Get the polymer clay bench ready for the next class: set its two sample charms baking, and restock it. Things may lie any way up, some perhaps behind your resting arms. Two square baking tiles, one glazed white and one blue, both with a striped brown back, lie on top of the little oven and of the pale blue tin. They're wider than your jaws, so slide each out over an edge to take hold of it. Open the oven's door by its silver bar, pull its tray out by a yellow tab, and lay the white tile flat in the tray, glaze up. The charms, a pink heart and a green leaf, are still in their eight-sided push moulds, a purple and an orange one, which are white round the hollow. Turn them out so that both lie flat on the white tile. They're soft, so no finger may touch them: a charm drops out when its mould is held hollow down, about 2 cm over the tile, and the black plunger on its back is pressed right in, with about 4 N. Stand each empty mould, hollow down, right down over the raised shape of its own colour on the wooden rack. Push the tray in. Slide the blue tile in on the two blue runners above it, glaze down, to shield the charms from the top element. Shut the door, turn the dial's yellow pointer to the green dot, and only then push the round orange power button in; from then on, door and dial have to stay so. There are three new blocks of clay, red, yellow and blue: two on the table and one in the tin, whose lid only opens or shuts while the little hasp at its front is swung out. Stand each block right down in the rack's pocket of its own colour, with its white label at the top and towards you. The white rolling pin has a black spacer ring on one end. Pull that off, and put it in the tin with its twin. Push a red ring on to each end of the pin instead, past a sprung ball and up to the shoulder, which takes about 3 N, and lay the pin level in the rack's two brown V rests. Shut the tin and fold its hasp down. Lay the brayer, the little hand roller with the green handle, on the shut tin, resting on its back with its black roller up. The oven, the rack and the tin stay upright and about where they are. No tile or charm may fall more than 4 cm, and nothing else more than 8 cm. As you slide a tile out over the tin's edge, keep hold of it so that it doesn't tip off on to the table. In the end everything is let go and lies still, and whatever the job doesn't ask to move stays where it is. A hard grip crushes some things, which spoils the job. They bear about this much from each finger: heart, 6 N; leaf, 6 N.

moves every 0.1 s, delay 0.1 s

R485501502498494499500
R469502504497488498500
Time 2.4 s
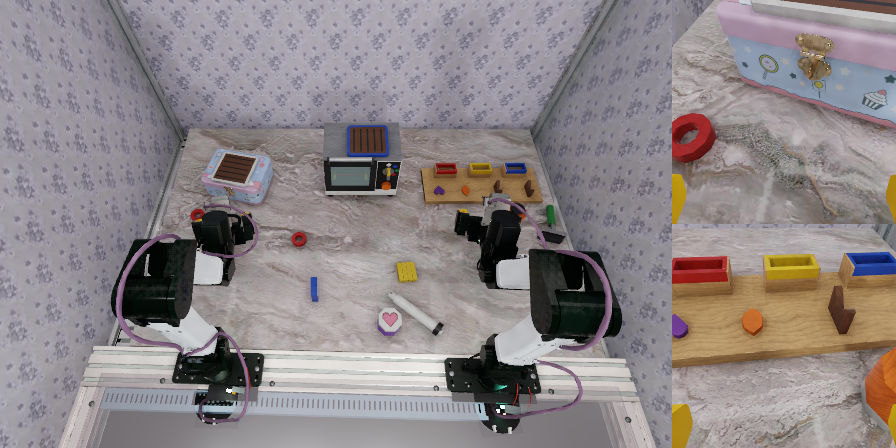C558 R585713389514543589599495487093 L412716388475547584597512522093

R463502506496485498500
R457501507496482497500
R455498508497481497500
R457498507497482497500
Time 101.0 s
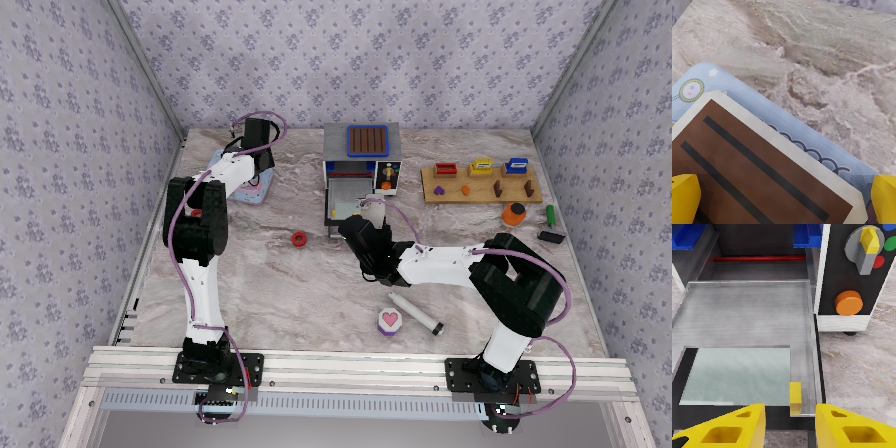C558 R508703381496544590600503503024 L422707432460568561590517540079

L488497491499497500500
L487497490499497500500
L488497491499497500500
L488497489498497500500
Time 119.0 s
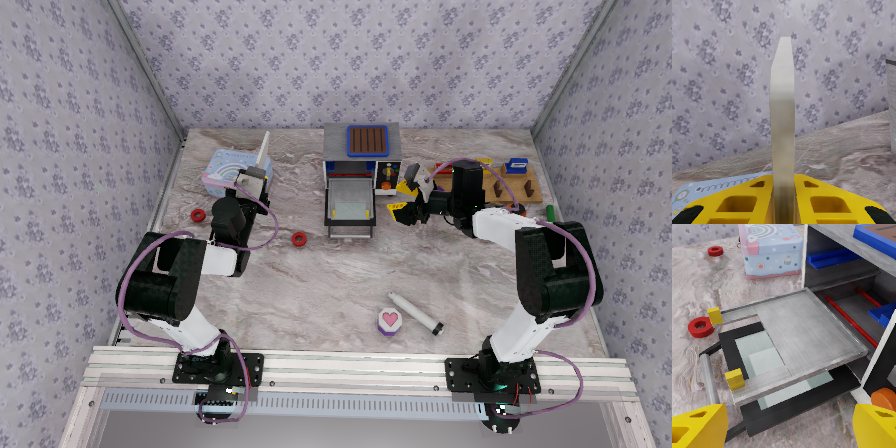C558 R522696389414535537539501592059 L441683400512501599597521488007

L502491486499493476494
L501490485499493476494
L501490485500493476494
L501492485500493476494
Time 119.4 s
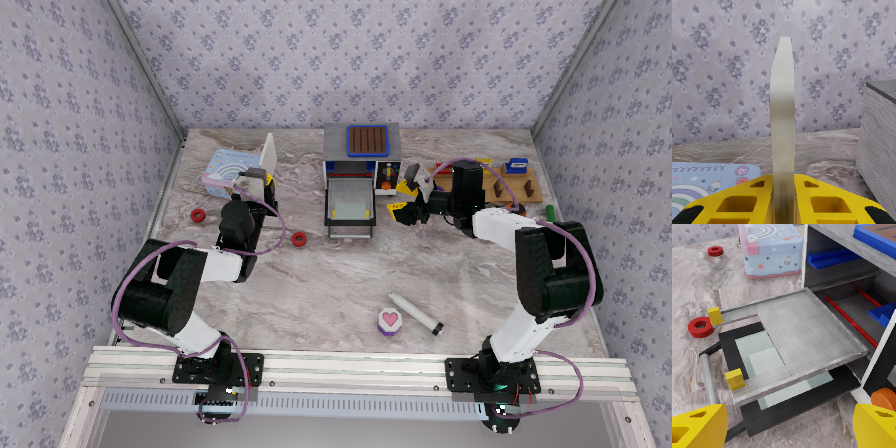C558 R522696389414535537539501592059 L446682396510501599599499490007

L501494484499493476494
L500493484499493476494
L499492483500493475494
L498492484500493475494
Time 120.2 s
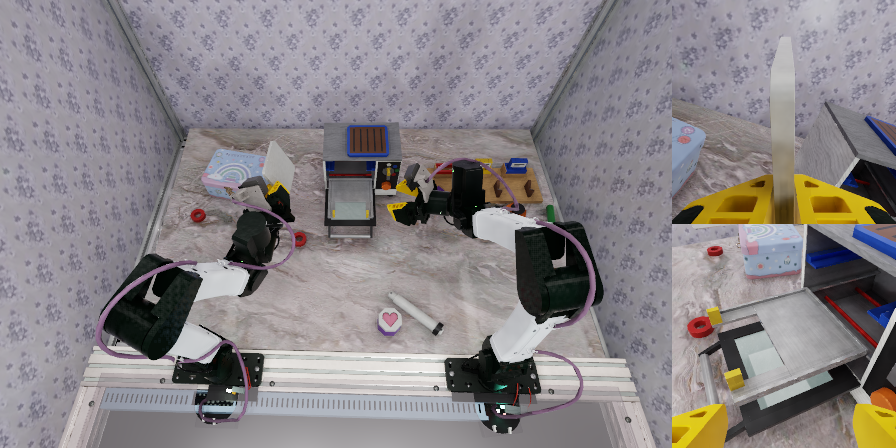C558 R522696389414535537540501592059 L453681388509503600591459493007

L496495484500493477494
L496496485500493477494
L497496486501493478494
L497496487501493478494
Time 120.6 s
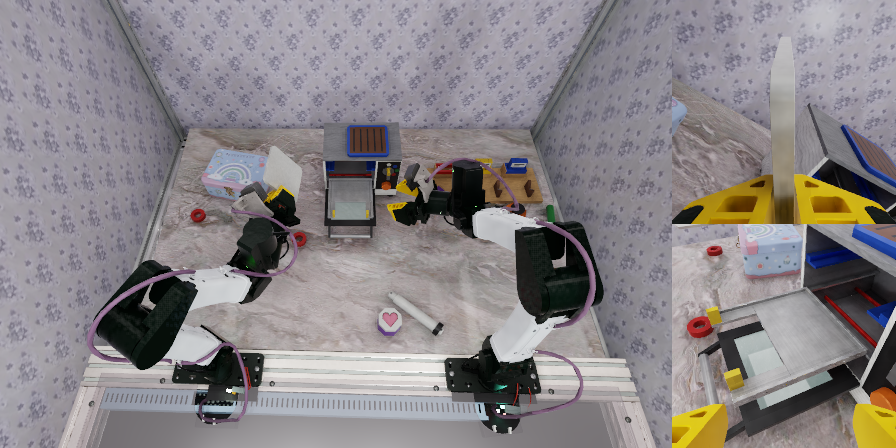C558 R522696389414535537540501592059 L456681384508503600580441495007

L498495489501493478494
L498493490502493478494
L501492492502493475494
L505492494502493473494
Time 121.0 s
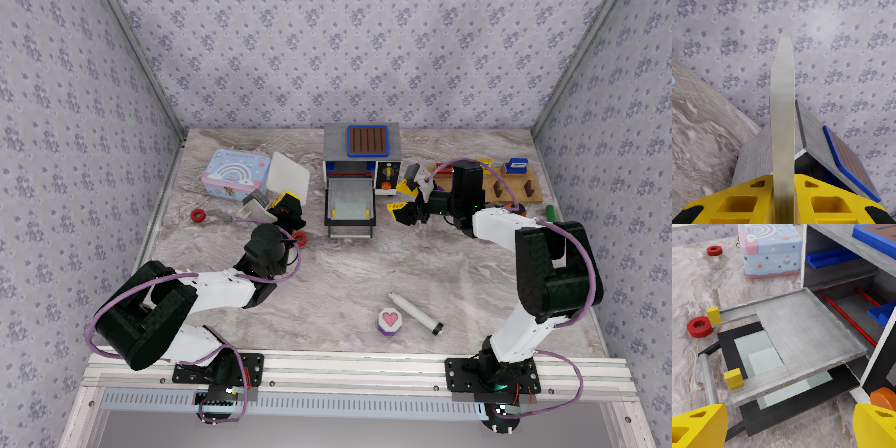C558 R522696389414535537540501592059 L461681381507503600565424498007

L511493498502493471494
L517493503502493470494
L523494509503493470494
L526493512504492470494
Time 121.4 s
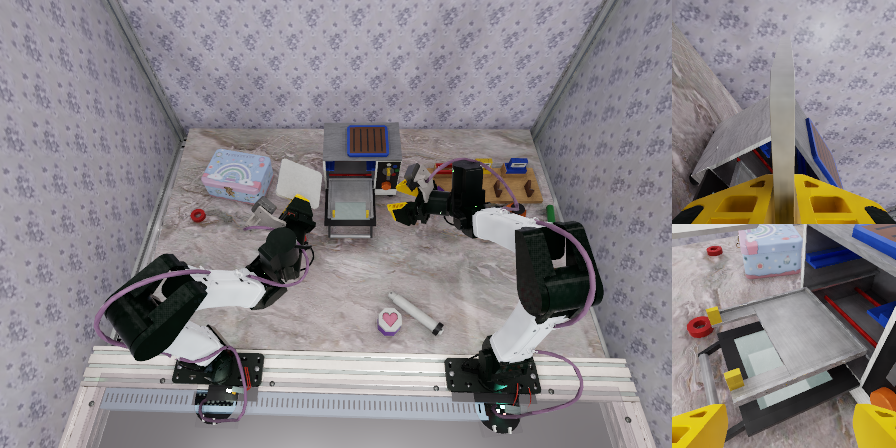C558 R522696389414535537540501592059 L469684380507505600548412501007

L528496512504492470494
L528499510504492471494
L515496507505493477494
L515500505504493478494
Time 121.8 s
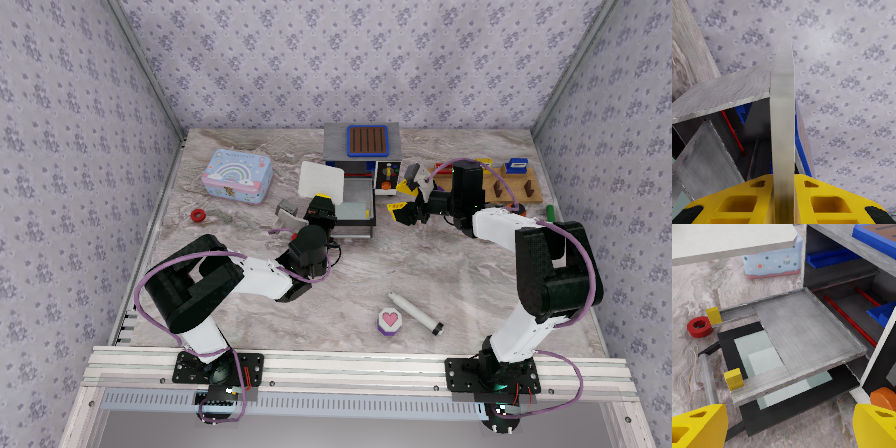C558 R522696389414535537540501592059 L482688383506505600526404503007

L518503504504493478494
L516502504504494481494
L518507502503495482494
L514508502503494483494
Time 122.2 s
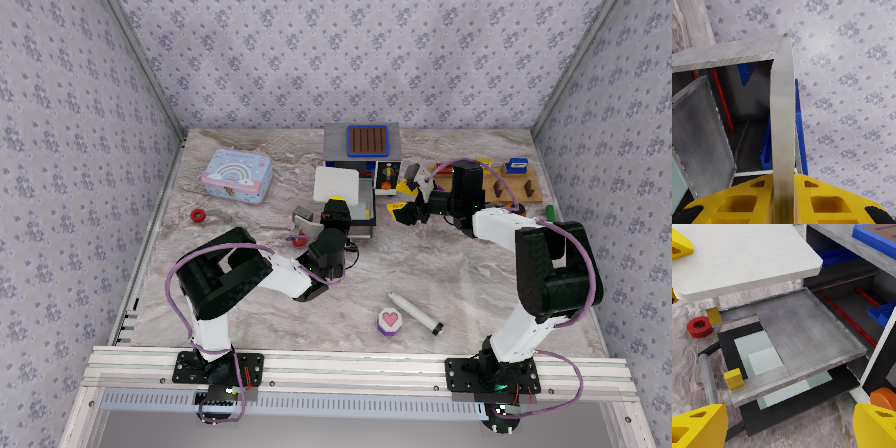C558 R522696389414535537540501592059 L490692383505505600512401504007

L515507503503494484494
L512508504503497489494
L507506506503498492494
L504505508503499494494
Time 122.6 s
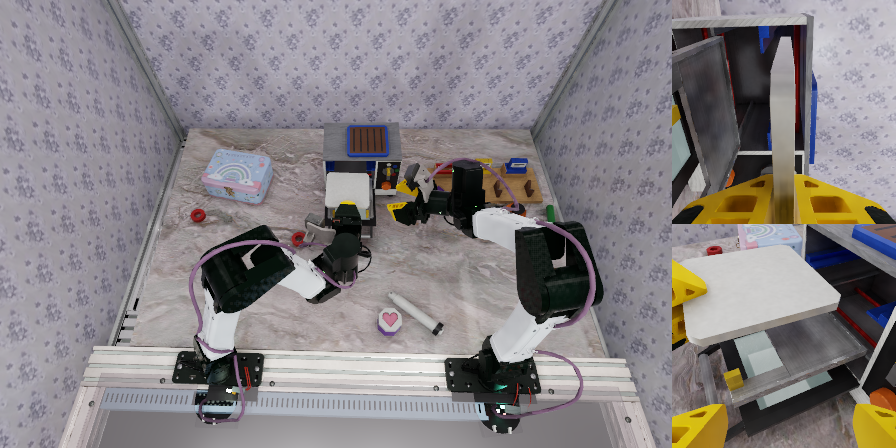C558 R522696389414535537540501592059 L496697384506504600504400504007

L500504508503499496494
L497503508503498497494
L495502508502497498494
L496503508502497499494
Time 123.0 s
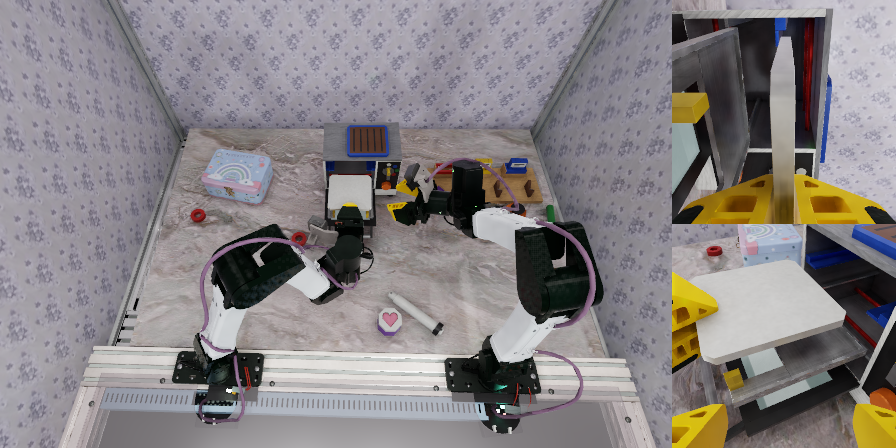C558 R522696389414535537540501592059 L497700385506504600504400504007

L495502509502497499494
L493504509502497500494
L492502508501497500494
L493499507502497500494
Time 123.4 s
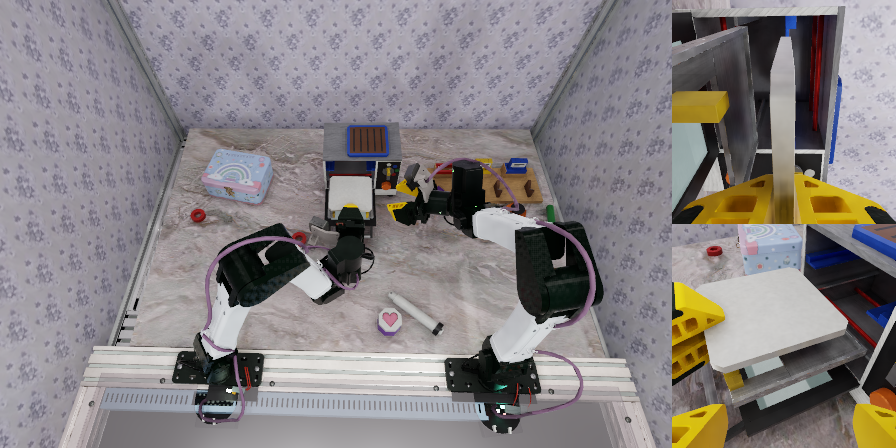C558 R522696389414535537540501592059 L497702385505505600504400504007

L494498506502497500494
L495498506502498500494
L495498506
L495497506502498500494
L495498505
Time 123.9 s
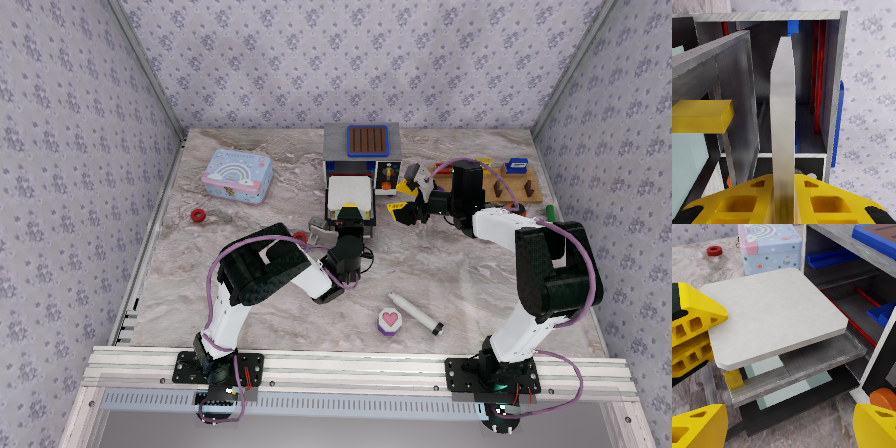C558 R522696389414535537540501592059 L496702386504504600504400504007

L497498503
hold
hold
hold
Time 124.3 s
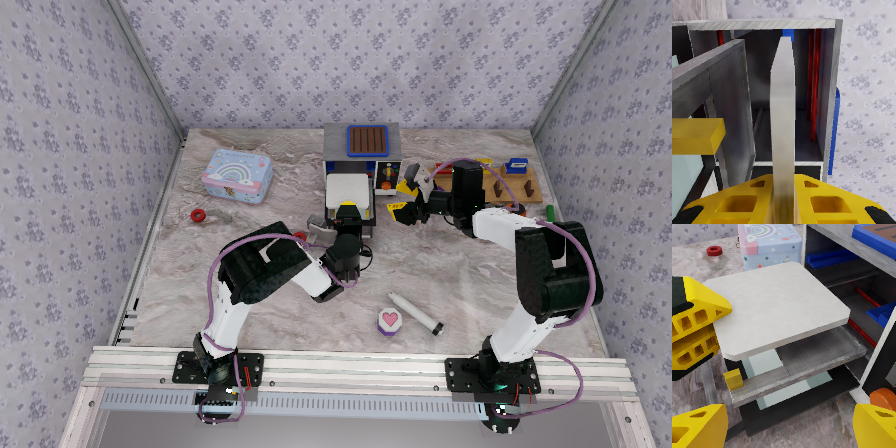C558 R522696389414535537540501592059 L495701387503503600504400502007

hold
hold
L504503503499501499494
L507506506499502499494
L508505509
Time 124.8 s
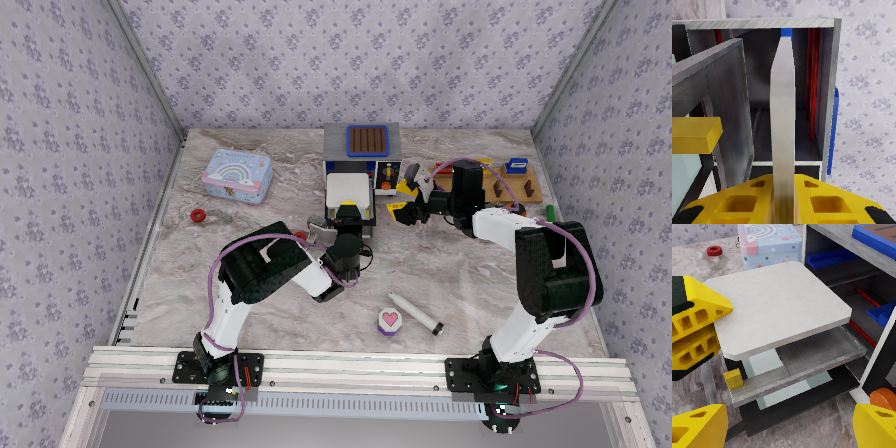C558 R522696389414535537540501592059 L497701388504502600503400502007

L506505509500501498494
L503507507
L500509504500500498494
L498510501500499498494
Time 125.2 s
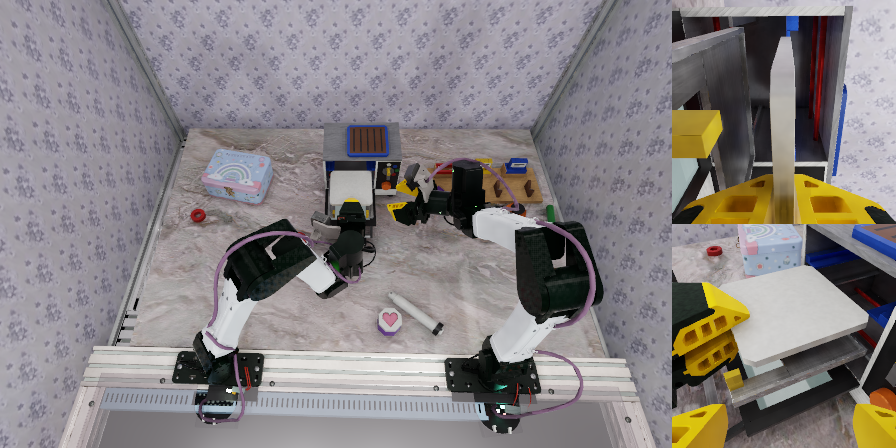C558 R522696389414535537540501592059 L497704390504502600504400502007

L498508500
L498504499
L499503498500499498494
L500503497499500499494
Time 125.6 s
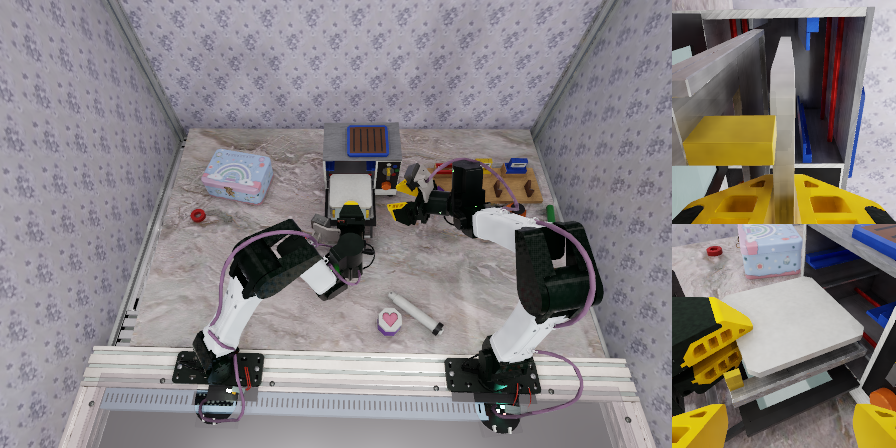C558 R522696389414535537540501592059 L497706390504502600504400502007

L501505496
L501505496
L501505496
L500504497
L499504497
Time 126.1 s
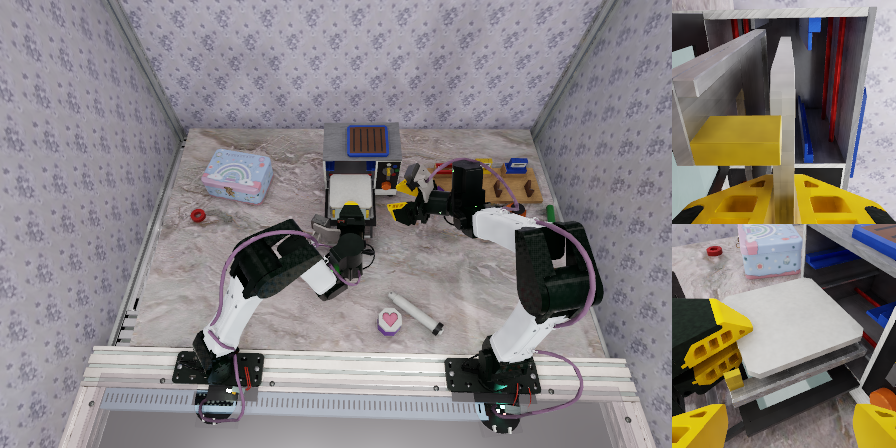C558 R522696389414535537540501592059 L497706390504503600504400502007

L499503498
L499503498
L499503498
L499503498
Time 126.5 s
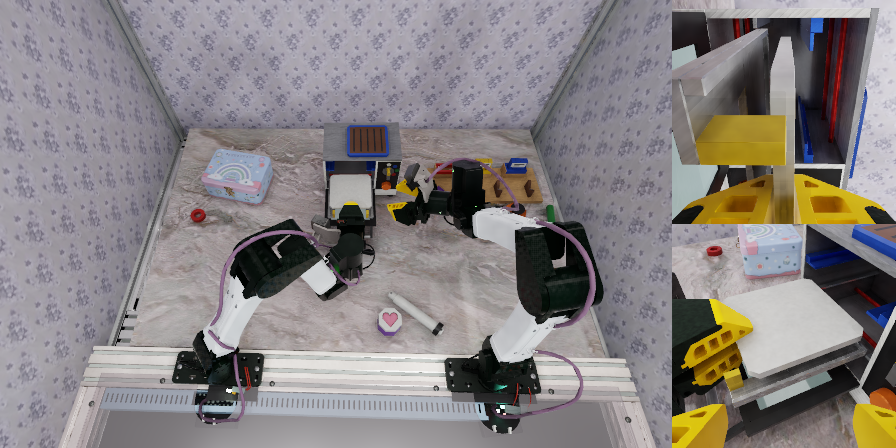C558 R522696389414535537540501592059 L497706390504503600502400503007

L499503498
L499503498
L499503498
L499503498
L499502498
hold
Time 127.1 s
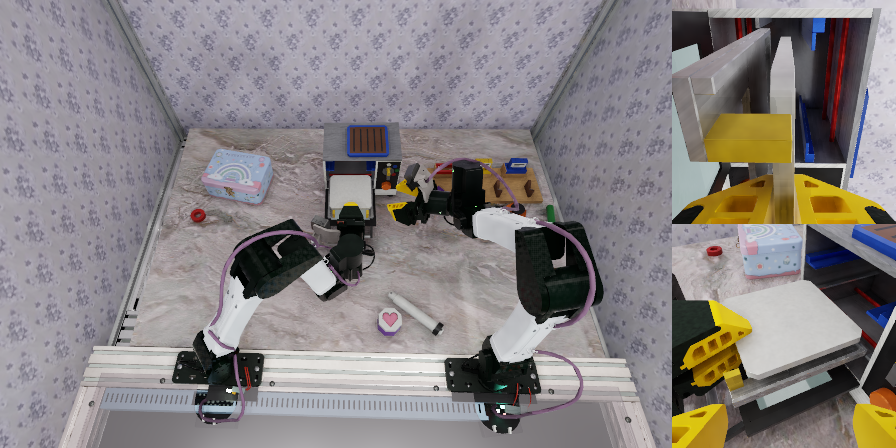C558 R522696389414535537540501592059 L497707390504503600503400503007

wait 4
L501500500
L501500499501500500494
L501502499
L501504499
L501505500
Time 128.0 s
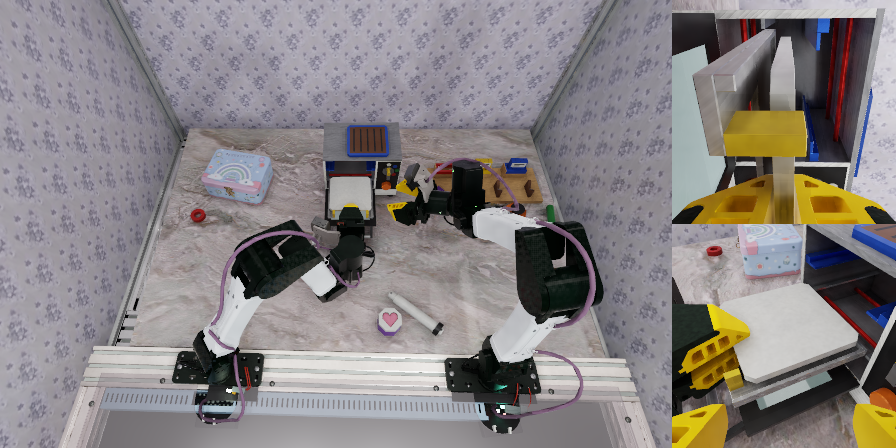C558 R522696389414535537540501592059 L497709389504504600504400504007

L501505501
L501503501501500500494
hold
hold
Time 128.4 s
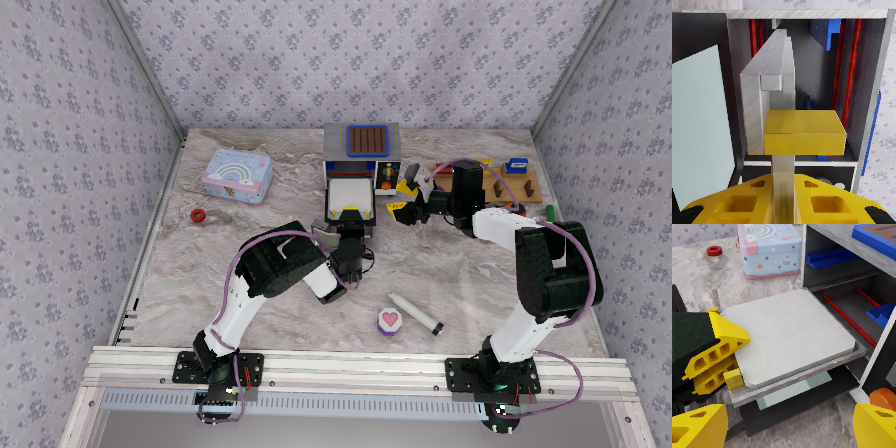C558 R522696389414535537540501592059 L497710389504503600503400503007

hold
hold
hold
hold
hold
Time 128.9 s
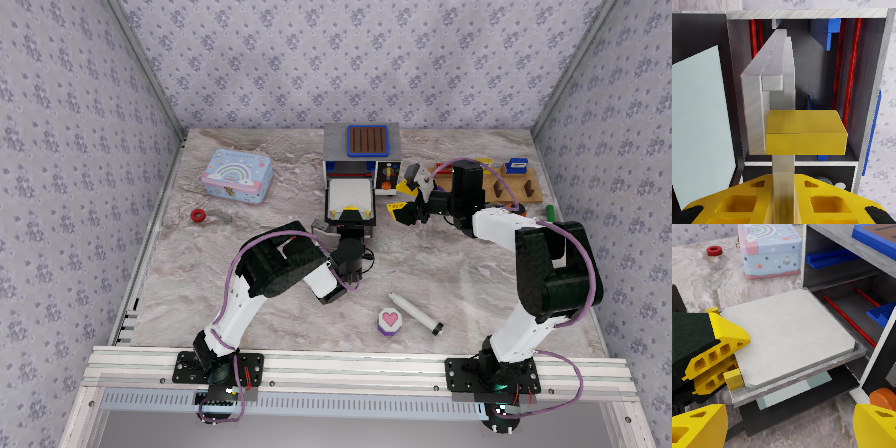C558 R522696389414535537540501592059 L497710389504503600503400503007

hold
L501501501500500500514
hold
L501500500500500500506
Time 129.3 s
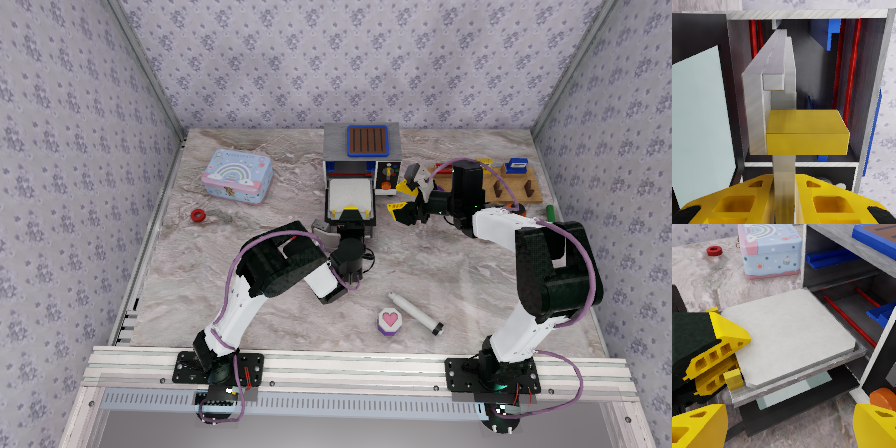C558 R522696389414535537540501592059 L497711389503503600504400503018

L501497500500500500495
L498495500501499499504
L496494500501498498507
L496494492501497498500
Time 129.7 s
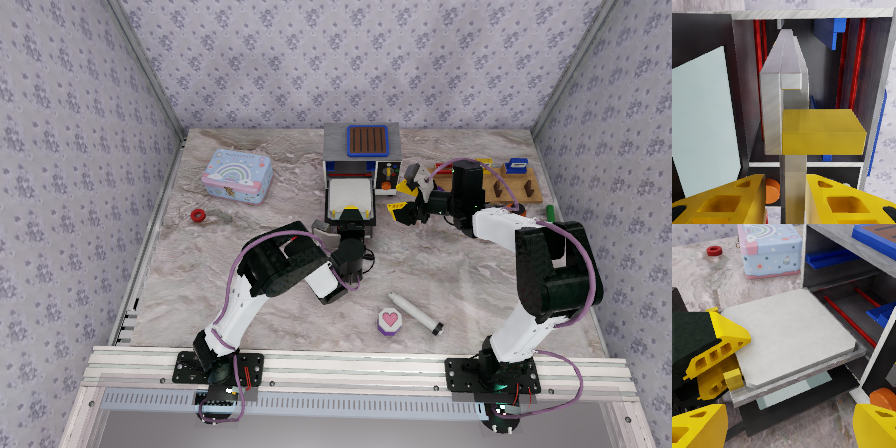C558 R522696389414535537540501592059 L497711389503503600504400503021

L496494484501497498500
L496496476500498500500
L494498472499498502500
L492494480
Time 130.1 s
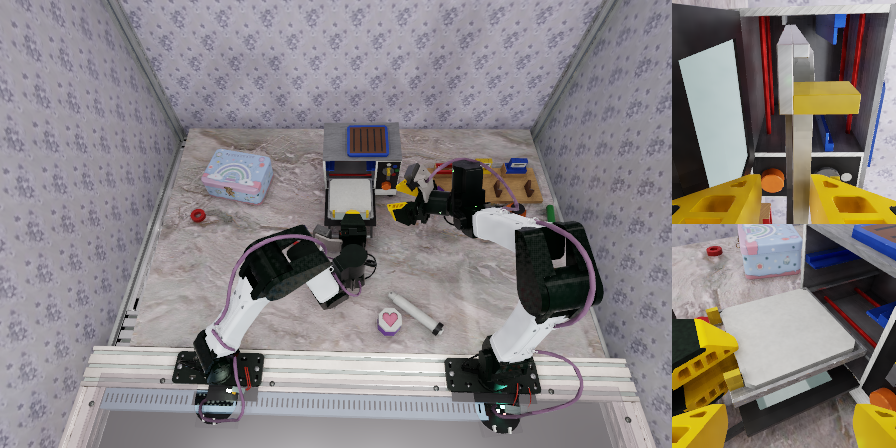C558 R522696389414535537540501592059 L498712384502504600505400503022

L495482477500500500500
L499465474502502497500
L498466479502501497500
L497475488
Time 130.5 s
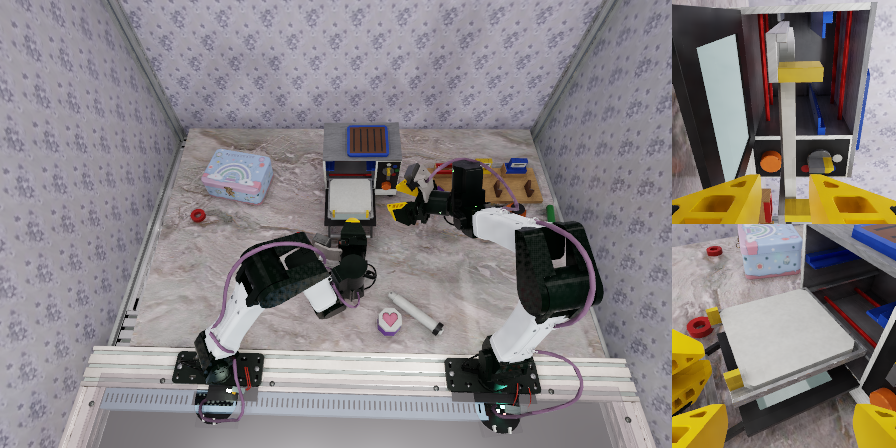C558 R522696389414535537540501592059 L500705376506502600502400502022

L493492496
L491499498498498503500
L492498498499499503500
L492498498499499503500
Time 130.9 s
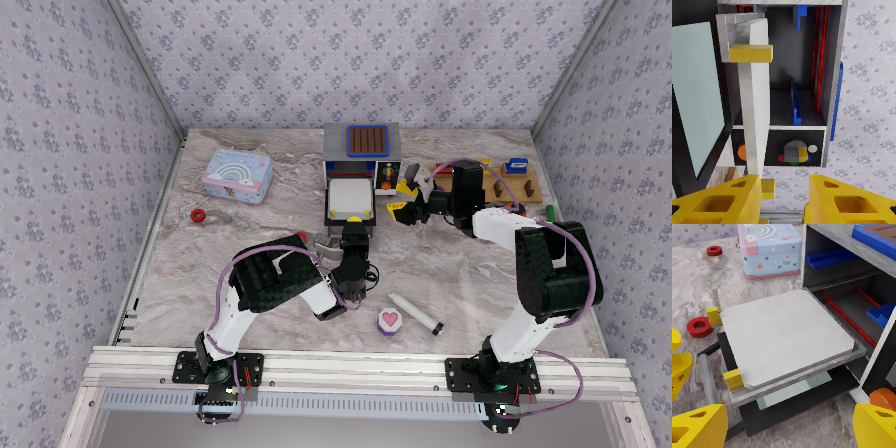C558 R522696389414535537540501592059 L499705376505503600503400503022

L494496499
L496494500
L498496500
hold
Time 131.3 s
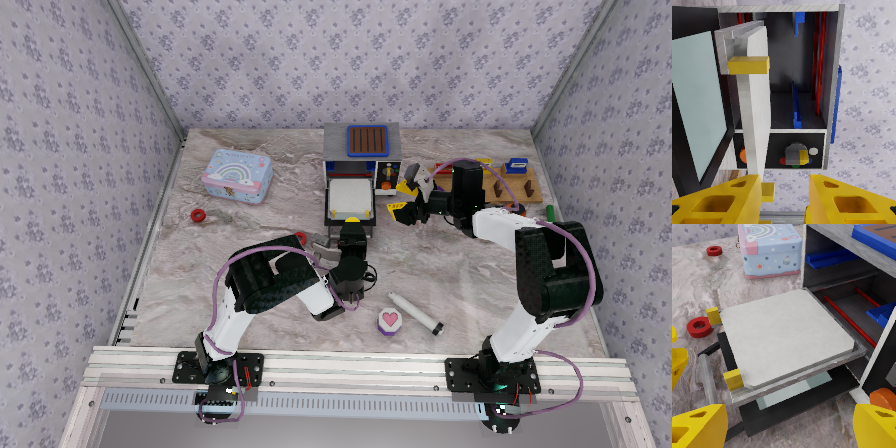C558 R522696389414535537540501592059 L498704375504503600503400502022

hold
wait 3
R512497499497507498500 L501495496497506503500
R523495499494514496500 L502489492494512506500
R533492497491520495500 L503488487492517507509
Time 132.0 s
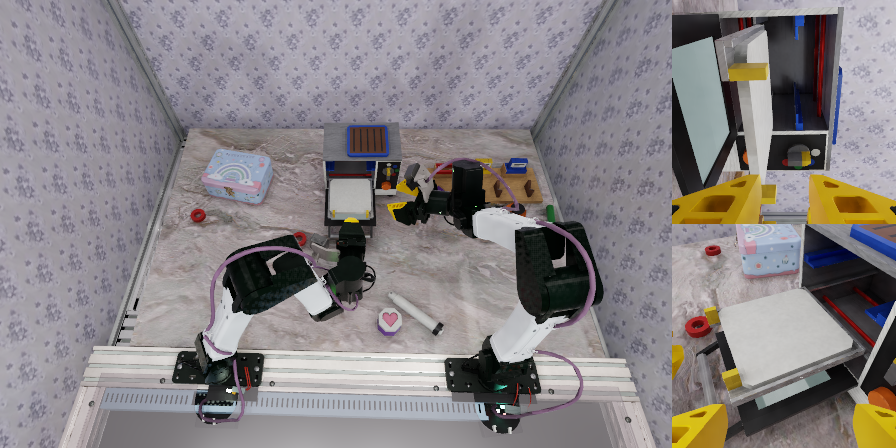C558 R525695390417537542545501589059 L496701374508506600509401505024

R539489493490523495500 L509491486490521507509
R540492490488524495500 L517507487487523509509
R540498489486524494500 L524518489484524511505
R540503488484524494500 L530524491483523510507
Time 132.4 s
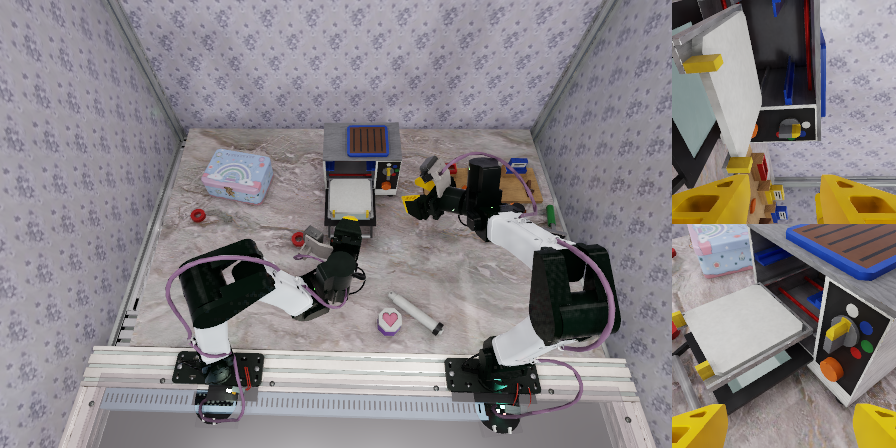C558 R535690391428542555562502579059 L498698370524514596517402510034

R541504487484525494500 L532526491482522509505
R542504487483526494500 L533523490481521507507
R543502487484527494500 L534516490481521505505
R531501489489519496500 L531511487480519503507
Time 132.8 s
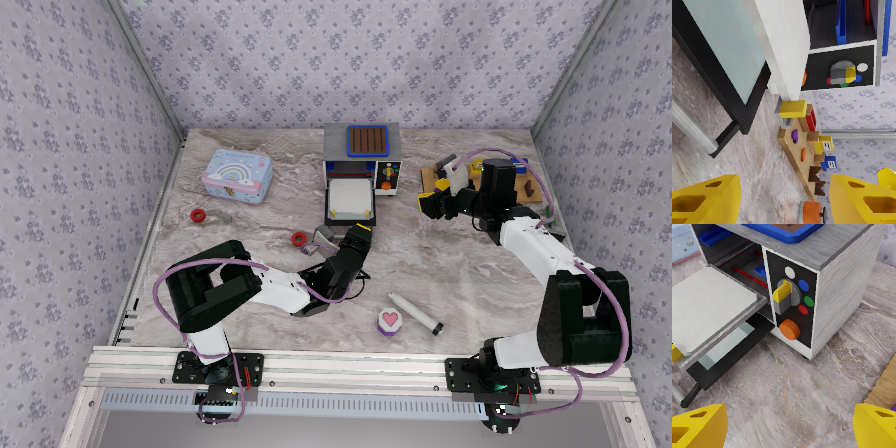C558 R547690388446555564580508560059 L506707366541537583535409523044

R517496492494510498500 L528510484480518502505
R508493495498505499500 L524511480479517502507
R505492496 L520510478478516502500
R504491497 L517508476477515502506
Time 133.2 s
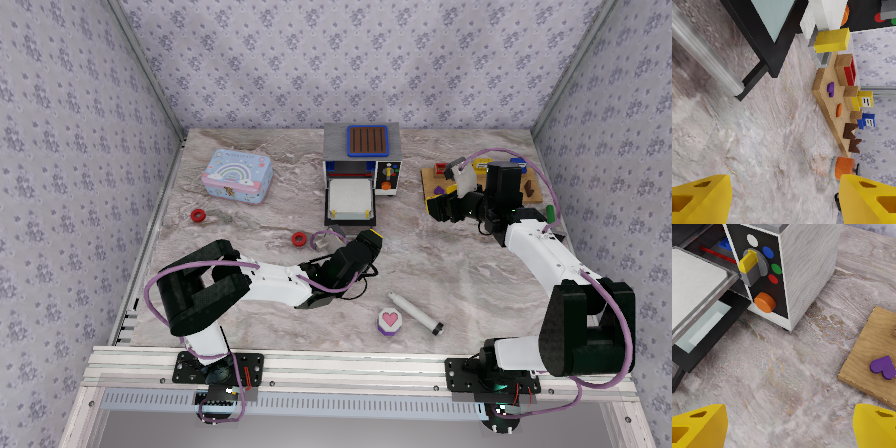C558 R550691387450558564583509556059 L510711360549556567546418534052

R504490497 L515504475476514501500
R503490497 L512502473476513501507
R503490497 L509501470475512501505
R503490498 L506499468474511501507
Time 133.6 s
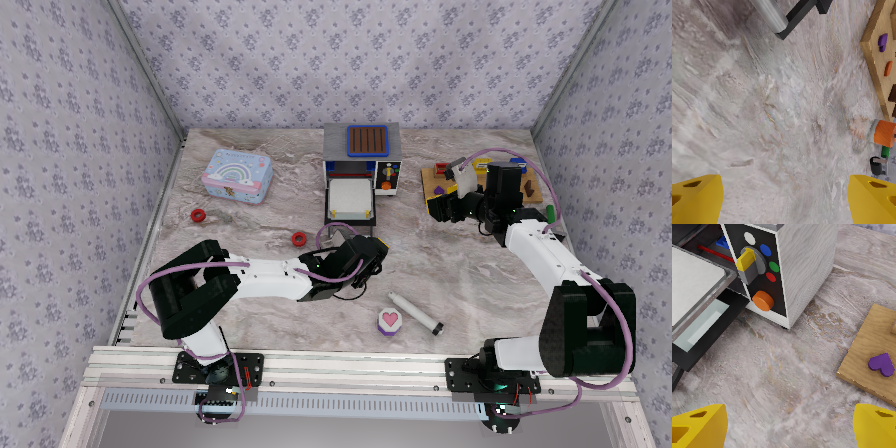C558 R550690387451558565583509555059 L512714352553571546556430544061

R502492499 L503496466474510501505
R501497500 L501493465473509501506
L499491463473508501500
L496488462472507501506
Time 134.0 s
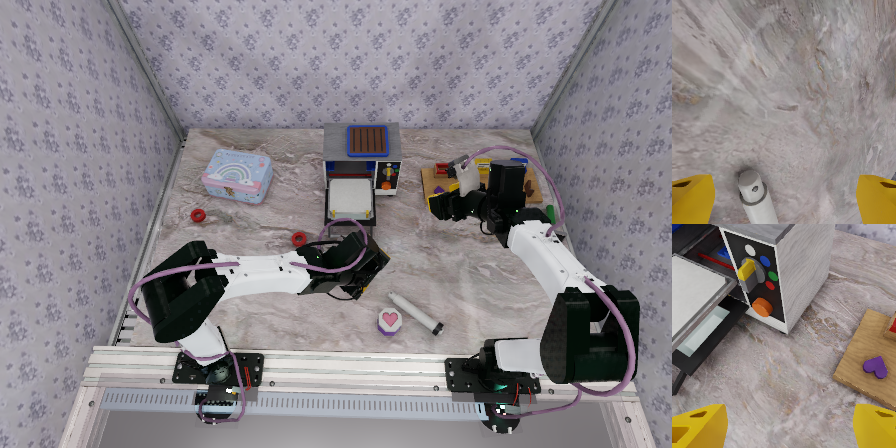C558 R550689387452557566584509554059 L510714342552582523564445553068

L494486460472506501505
L496487471479504500500
L501487473478503501505
L504487475477503501500
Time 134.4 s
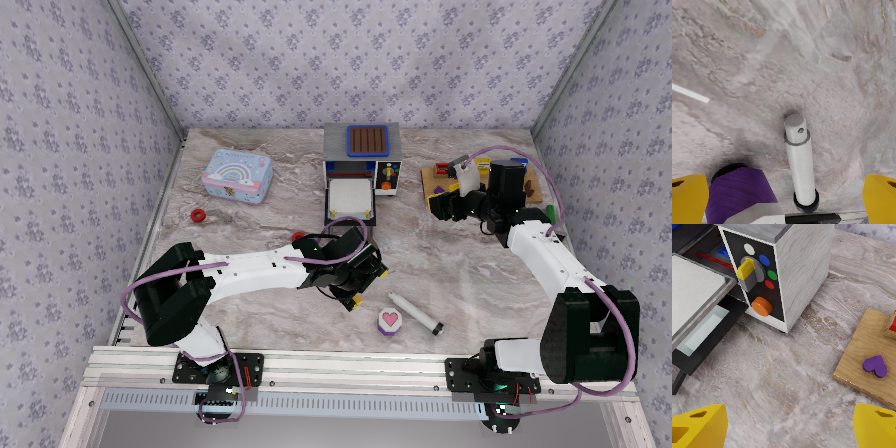C558 R551689387452557566584509554059 L508711333549587504569458559075

L506487480480501500500
L508494482479501501500
L509501482479501503500
L512502485479501504500
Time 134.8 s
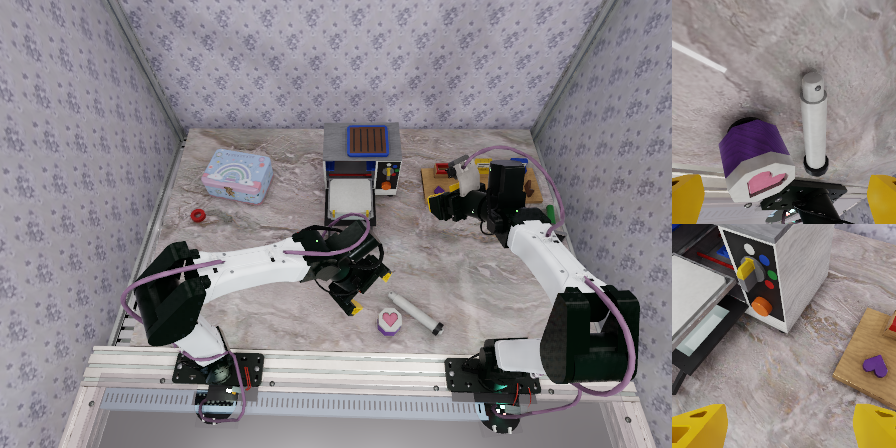C558 R551689387452557566584509554059 L509708329548587490572468562076

L510501489483500502500
L508500490485499502508
L508499490485499502508
L511499491484499502500
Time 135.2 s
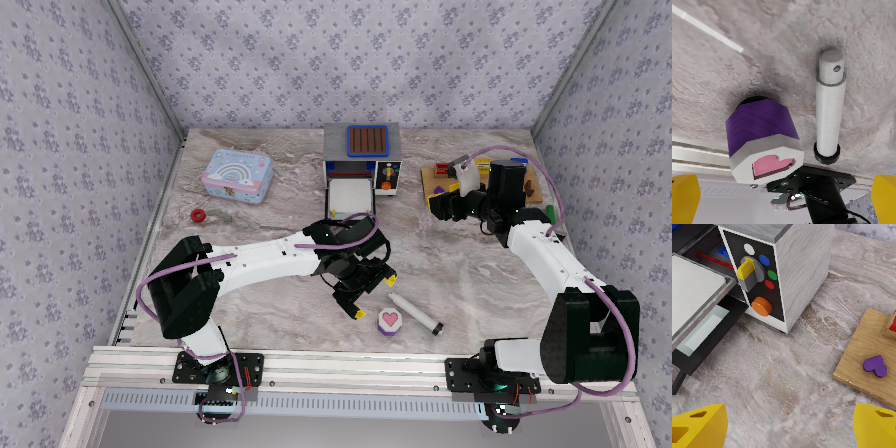C558 R551689387452557566584509554059 L511708326546587481573475564083

L512500491483499502500
L510500491484499503500
L507500493487498502500
L505500495489498502500
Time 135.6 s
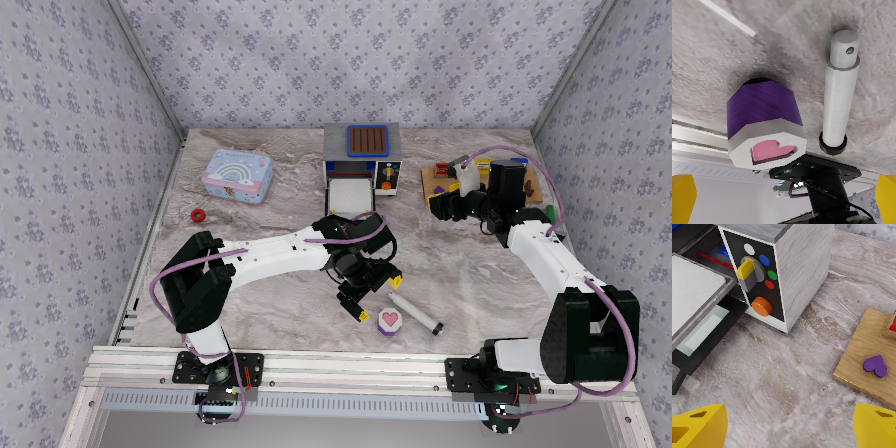C558 R551689387452557566584509554059 L513707325545585474574481565083

L504501496491498501500
L505501498492498501500
L505501499493498501500
L505501499493498501500
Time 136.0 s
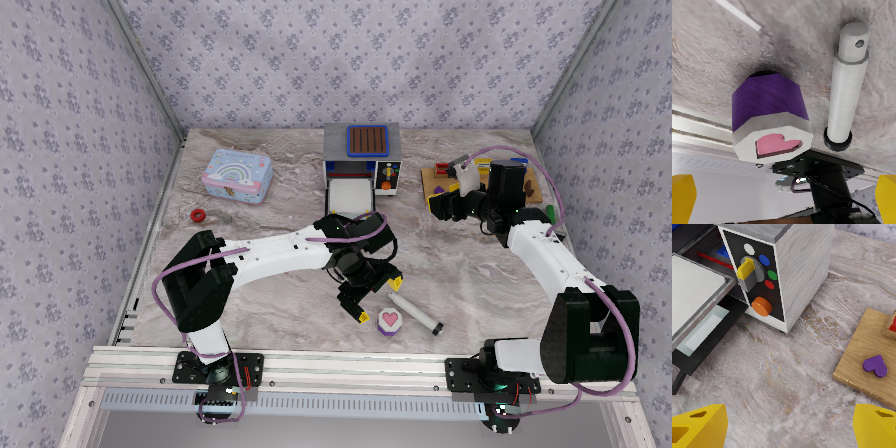C558 R551689387452557566584509554059 L513707324544585471574484565083

L504501499495498501500
L502501498496498501500
hold
hold
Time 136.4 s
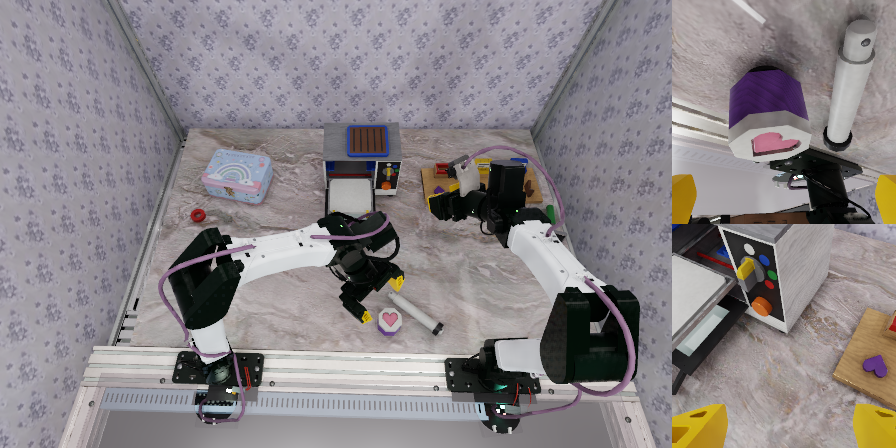C558 R551689387452557566584509554059 L514708323544584468573488567083

hold
hold
hold
L504506497500498500500
L509512494499495501500
